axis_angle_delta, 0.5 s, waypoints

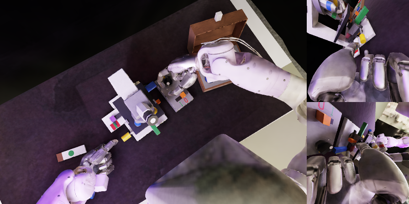R 404 -121 122, -31 63 -71, -93 -4 37, 32, tips -57 -74 198, -51 -111 196, -28 -76 100, -9 -79 93, 10 -87 83. L 349 139 55, 4 -96 -26, 7 26 -96, 29, tips -50 77 197, -48 114 196, -23 75 103, -3 77 97, 16 85 87. Camera 247 38 952, 17 -11 -98, -54 -84 0

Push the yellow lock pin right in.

right position: 0.0 0.0 0.0; gripper: 3.4; thumb: 0.0 0.0 0.0; index: 0.0 0.0 0.0
left position: 0.0 -1.3 -0.2; rotation: 0.05 0.98 -0.19 0.2; gripper: 0.0; thumb: 1.0 1.5 -0.9; index: 0.6 -1.6 -0.8
